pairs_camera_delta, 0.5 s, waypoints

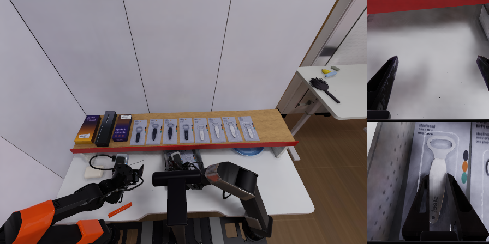R -35 230 881, -26 -11 96, 93 -30 22, 18. L -230 197 753, 5 -25 97, 100 3 -5, 92. Camera 840, -1 -64 -77

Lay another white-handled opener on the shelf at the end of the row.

R: position x=+3 y=-27 z=-33 rotation rx=-0.7 ry=+0.8 rz=-0.7 grip=-18 | L: position x=+0 y=+0 z=+0 rotation rx=+0.1 ry=+0.0 rz=+0.0 grip=+1
